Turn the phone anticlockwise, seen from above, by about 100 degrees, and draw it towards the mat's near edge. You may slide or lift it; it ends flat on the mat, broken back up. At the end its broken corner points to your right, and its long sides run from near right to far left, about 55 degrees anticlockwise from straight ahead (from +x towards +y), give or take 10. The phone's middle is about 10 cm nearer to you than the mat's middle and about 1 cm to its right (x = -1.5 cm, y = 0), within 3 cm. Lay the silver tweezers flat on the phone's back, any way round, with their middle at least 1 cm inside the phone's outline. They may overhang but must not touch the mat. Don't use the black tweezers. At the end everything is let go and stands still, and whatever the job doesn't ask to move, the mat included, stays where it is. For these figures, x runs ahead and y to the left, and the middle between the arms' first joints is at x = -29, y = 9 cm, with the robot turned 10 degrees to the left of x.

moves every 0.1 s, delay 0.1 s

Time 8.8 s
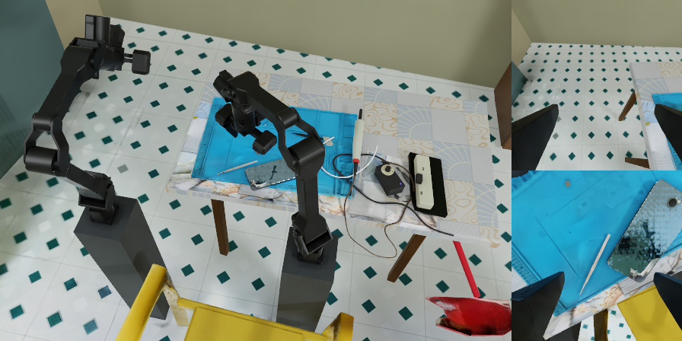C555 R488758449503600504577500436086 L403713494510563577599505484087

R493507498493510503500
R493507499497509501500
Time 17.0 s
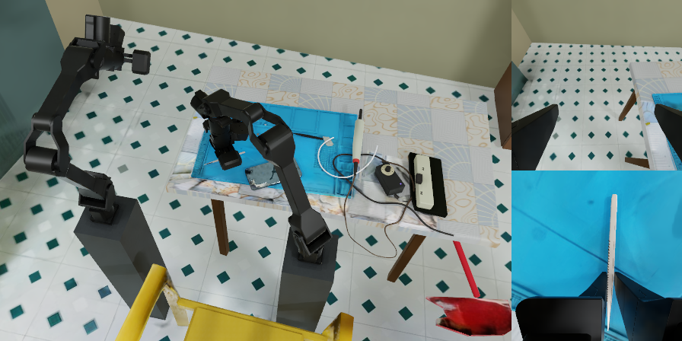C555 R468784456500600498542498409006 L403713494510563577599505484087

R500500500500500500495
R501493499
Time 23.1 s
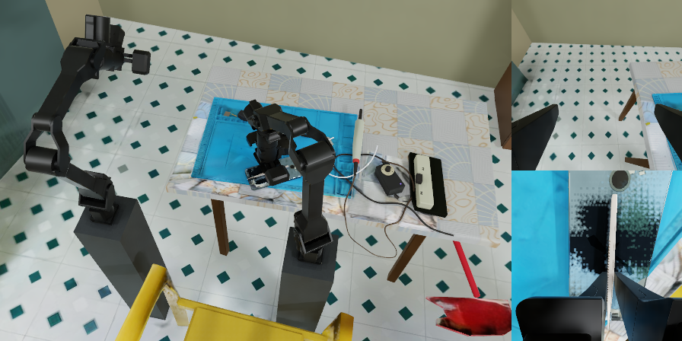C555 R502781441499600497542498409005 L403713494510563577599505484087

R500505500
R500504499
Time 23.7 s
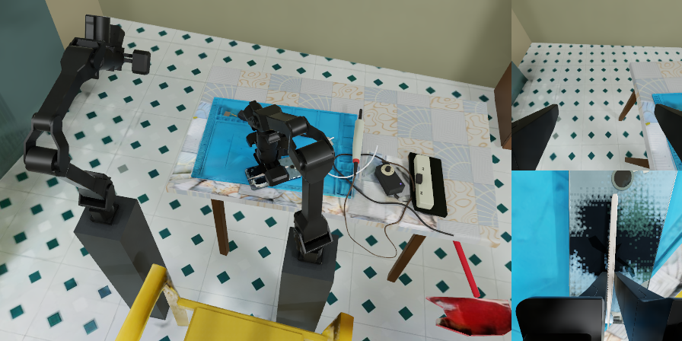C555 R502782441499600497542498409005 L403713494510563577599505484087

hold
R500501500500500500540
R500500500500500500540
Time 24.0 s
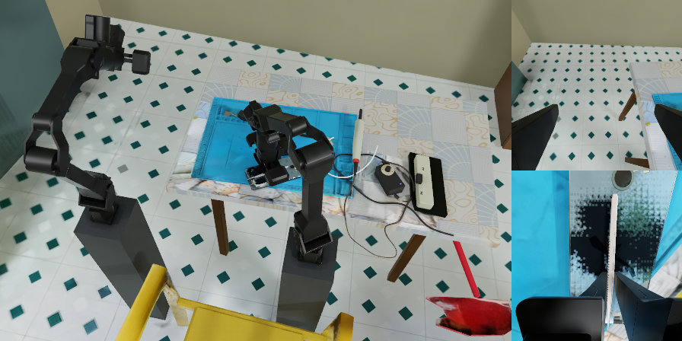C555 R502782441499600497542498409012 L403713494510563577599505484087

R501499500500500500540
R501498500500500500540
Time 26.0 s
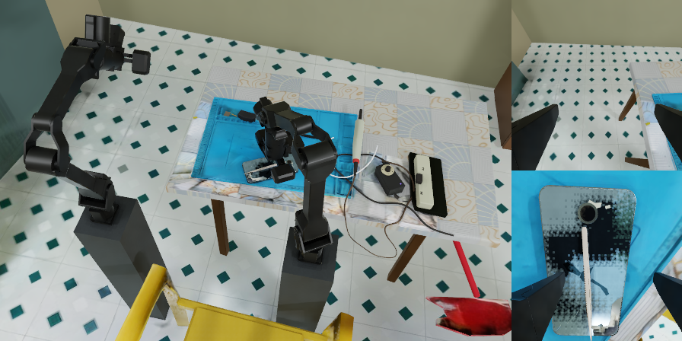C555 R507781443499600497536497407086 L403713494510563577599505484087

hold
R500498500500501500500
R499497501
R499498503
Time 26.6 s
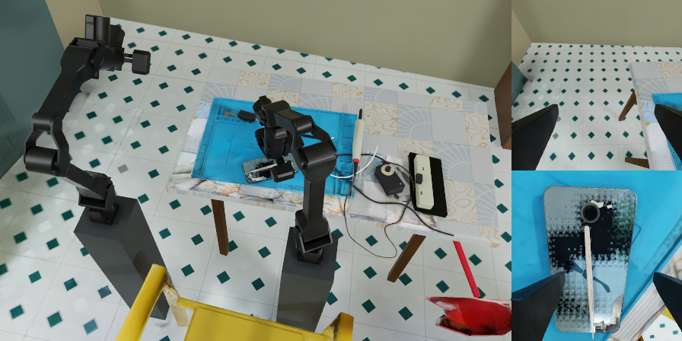C555 R507780443499600497535498406086 L403713494510563577599505484087

R498499503
R499500504500501500500
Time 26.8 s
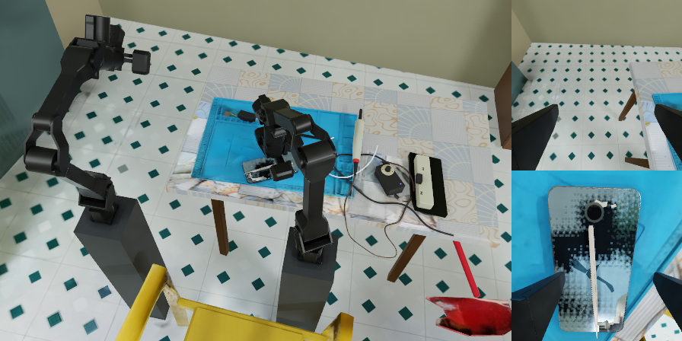C555 R506780444499600497535498406086 L403713494510563577599505484087

R499500504
R498500504499502500500
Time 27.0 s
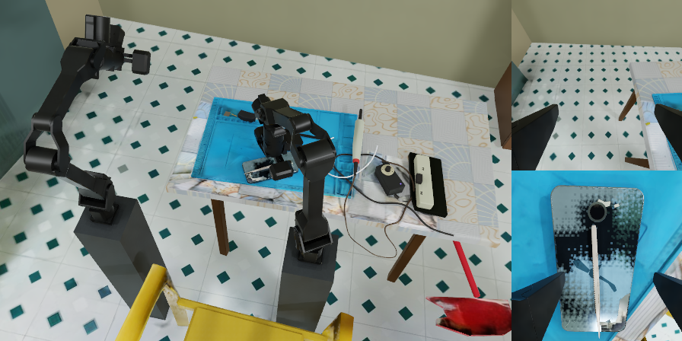C555 R506780445499600497534498406086 L403713494510563577599505484087

R498500504
R498500502
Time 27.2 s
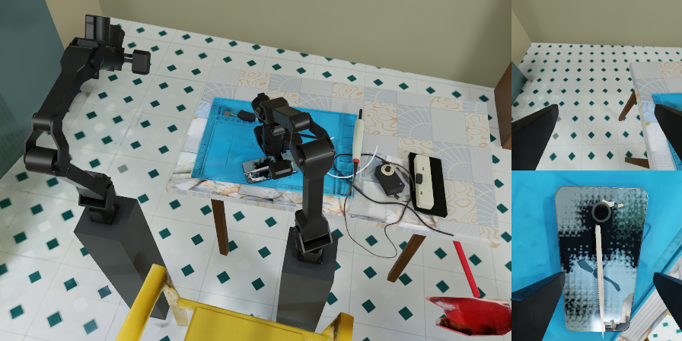C555 R506780446499600497533497406086 L403713494510563577599505484087

R499500502
R499501503500501500500
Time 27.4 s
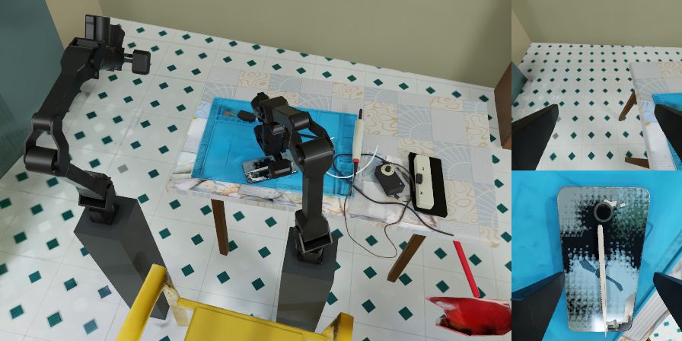C555 R505780446499600497533497406086 L403713494510563577599505484087

R498500504
R498500503
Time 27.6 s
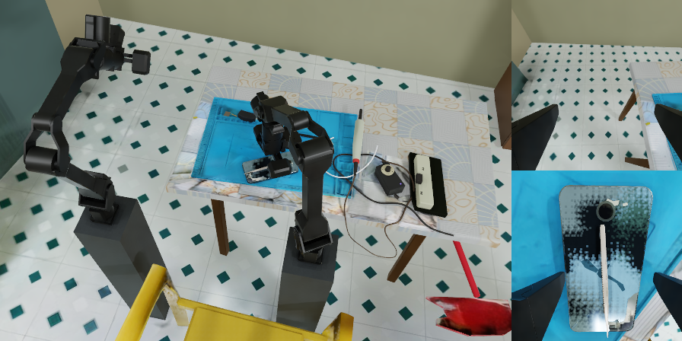C555 R505780447499600497532497405086 L403713494510563577599505484087

R499500502
hold
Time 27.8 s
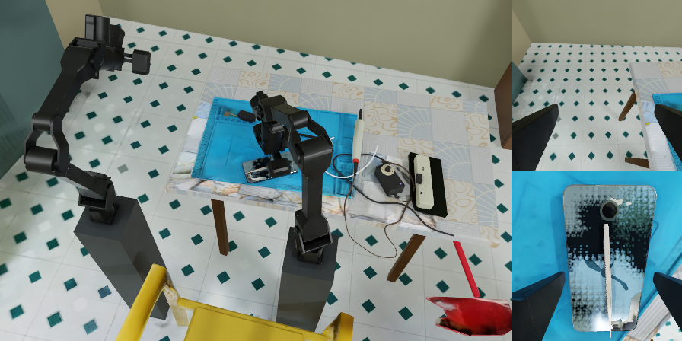C555 R505780447499600497532497405086 L403713494510563577599505484087

hold
hold
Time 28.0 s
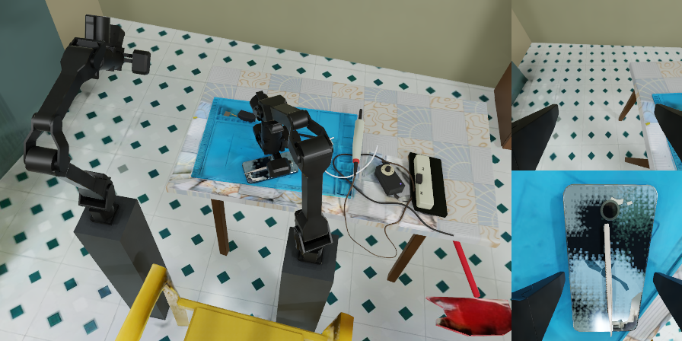C555 R505780447499600497532497405086 L403713494510563577599505484087

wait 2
R500501500499501500500
R500501500
R500503500
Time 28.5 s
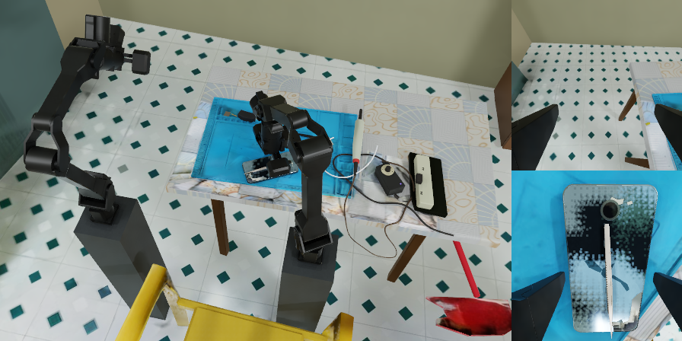C555 R505781448499600496531497405086 L403713494510563577599505484087

R500505499
R500505500
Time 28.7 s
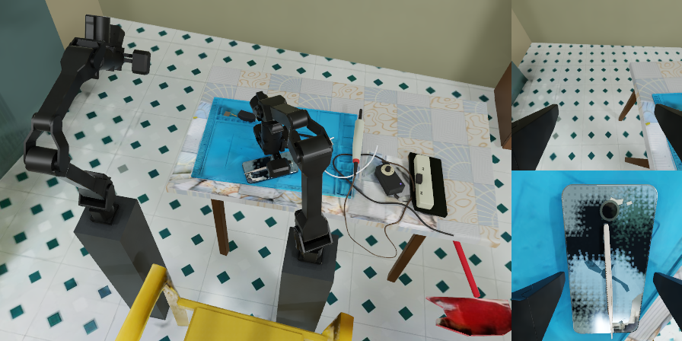C555 R505781447499600496531497405086 L403713494510563577599505484087

R500505500
R500506500
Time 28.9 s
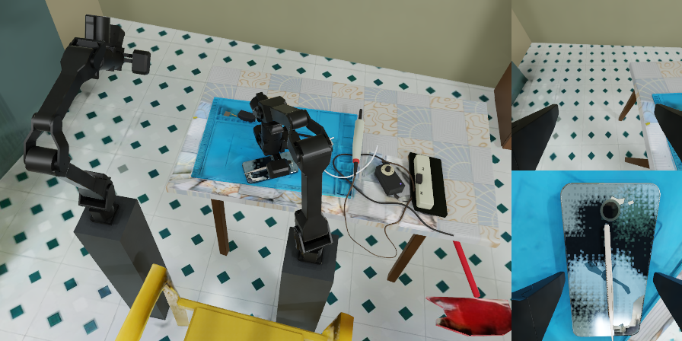C555 R505782448499600496531497405086 L403713494510563577599505484087

R500506500
R500505499
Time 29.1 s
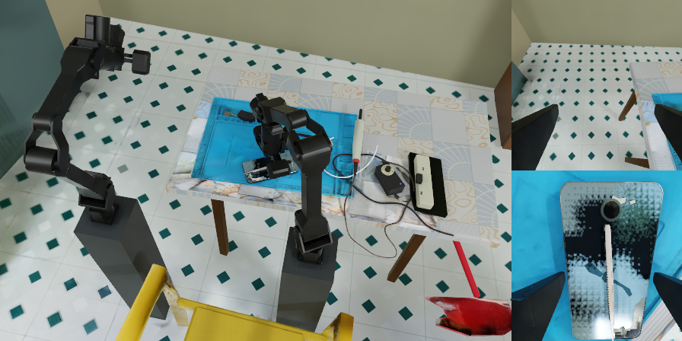C555 R505783448499600496531497405086 L403713494510563577599505484087

R501504499
R501505499
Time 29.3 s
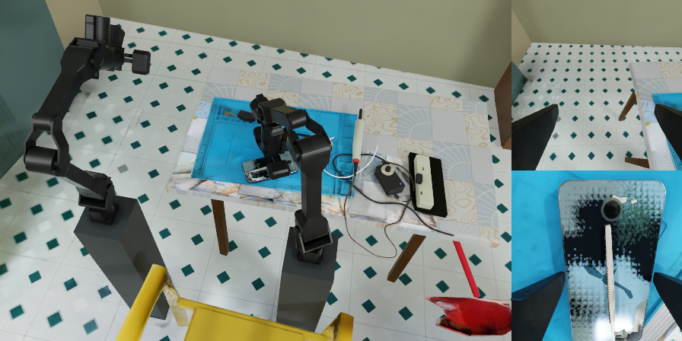C555 R505784447499600496531497405086 L403713494510563577599505484087

R500505500
R500504500
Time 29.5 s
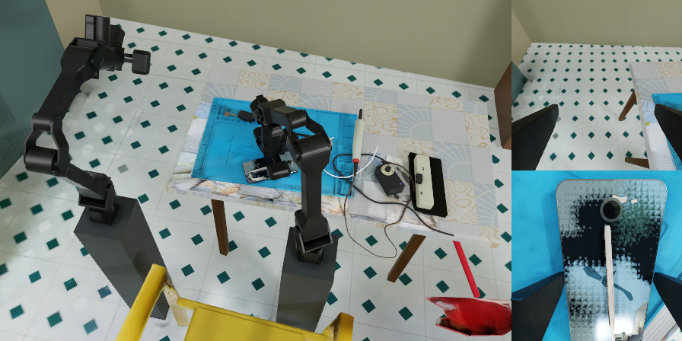C555 R505784447499600496531497405086 L403713494510563577599505484087

R500500500
R500500500
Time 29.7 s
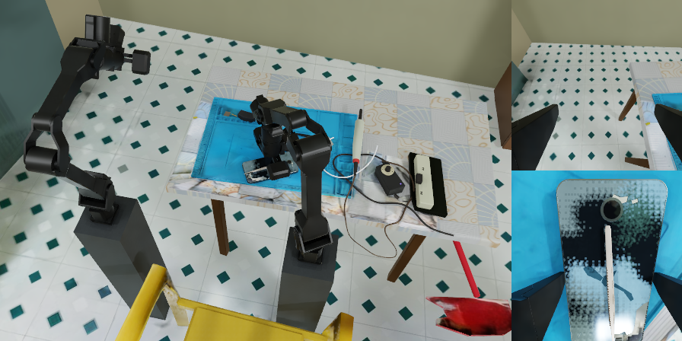C555 R505784447499600496531497405085 L403713494510563577599505484087

R500500500
hold
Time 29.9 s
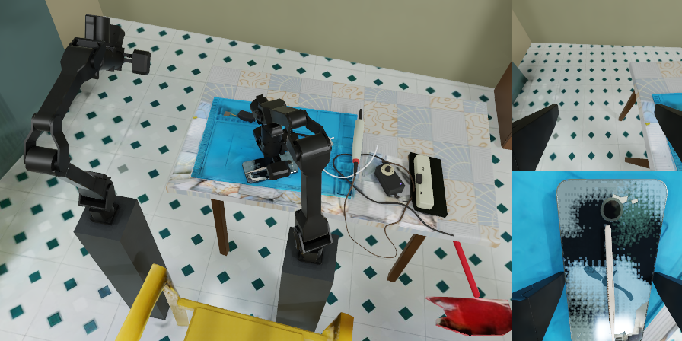C555 R505784447499600496531497405085 L403713494510563577599505484087

hold
R500501500500500500460
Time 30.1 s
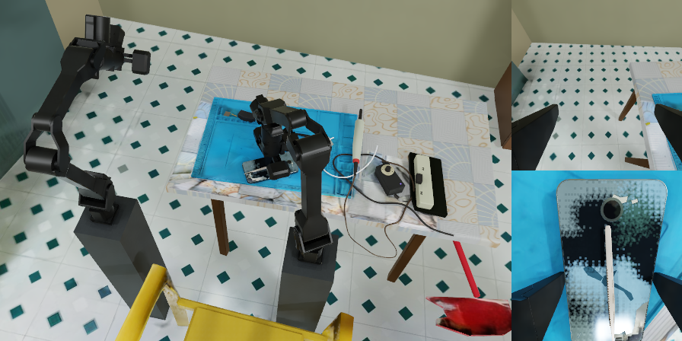C555 R505784447499600496531497405085 L403713494510563577599505484087

R500501500500500500460
R500501500500500500460
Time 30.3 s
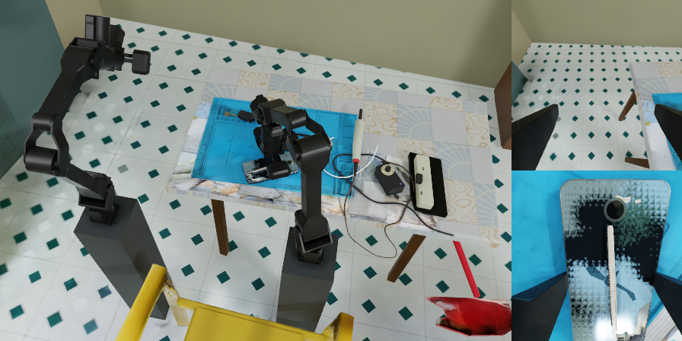C555 R505784448499600497531497405076 L403713494510563577599505484087

R500501499500500500460
R500500499500500500460
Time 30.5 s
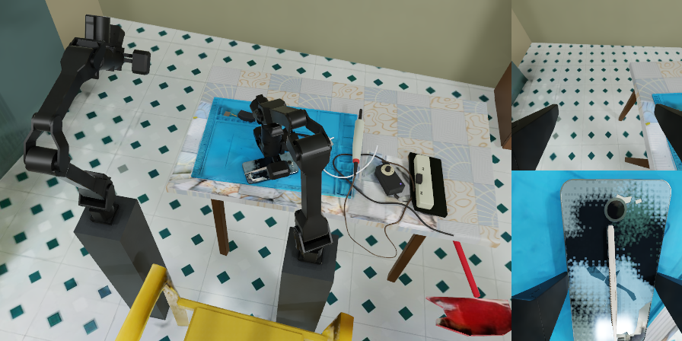C555 R505784448499600497531497405076 L403713494510563577599505484087

hold
R500498500
R501497500
R500495501
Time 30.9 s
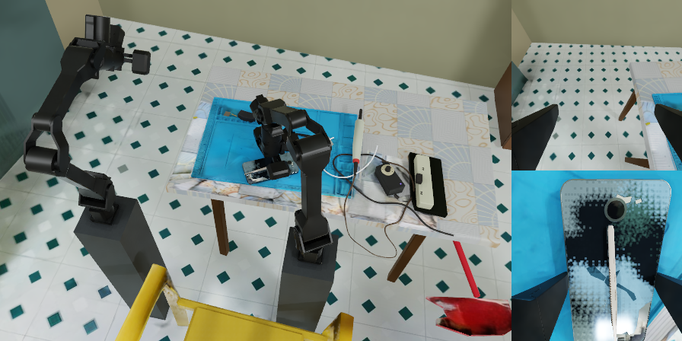C555 R505784447499600496531497405076 L403713494510563577599505484087

R499493502
R499494502501498500490
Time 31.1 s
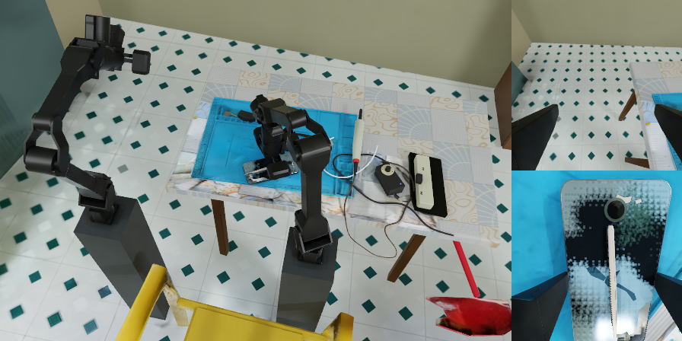C555 R505783447500600496531496405076 L403713494510563577599505484087

R500495502501495500490
R500497501501491500490
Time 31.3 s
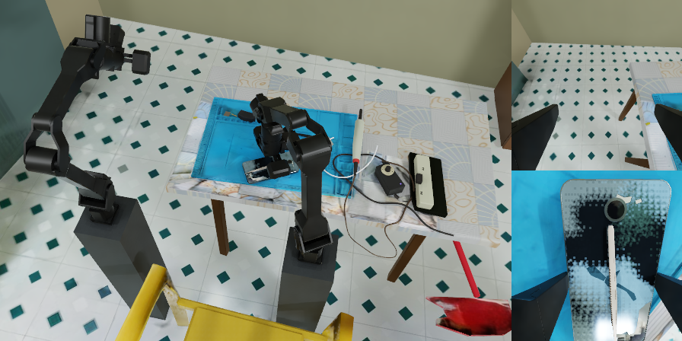C555 R505783447500600496534496406076 L403713494510563577599505484087

R499498502501487501490
R499498502501484501490
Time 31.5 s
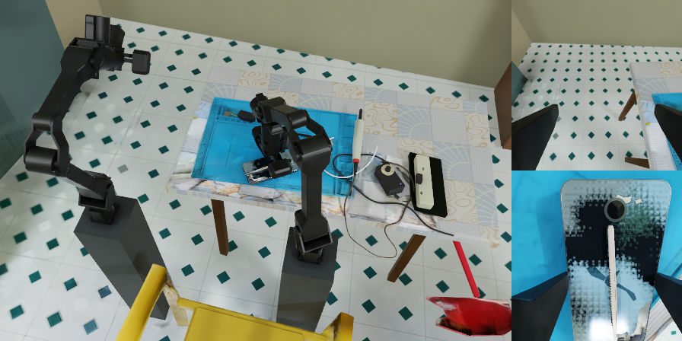C555 R505782447500600496542496409076 L403713494510563577599505484087

R499499501501482500490
R499499501501480500490
